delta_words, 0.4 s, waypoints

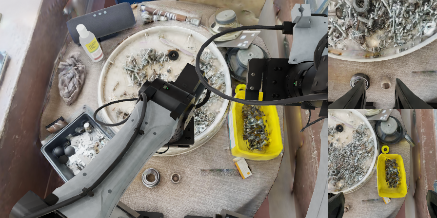R 188 401 199, 4 88 47, 100 -1 -7, 98. L -5 608 150, 1 100 0, 100 -1 -2, 38. Camera 718, -4 93 35, 100 4 0

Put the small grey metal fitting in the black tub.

R right 0 tipaway 0 L left 18 down 4 away 80 ccw 2 close 1
